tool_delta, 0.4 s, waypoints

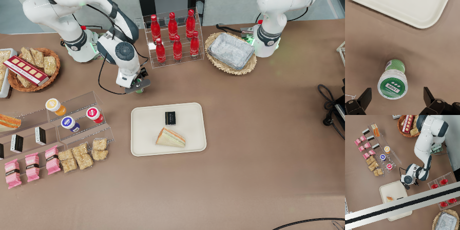R -244 961 589, -12 97 22, -90 -1 -44, 89. Camera 1054, -4 92 38, 100 5 0

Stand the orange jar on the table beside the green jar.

R476644375501499496500
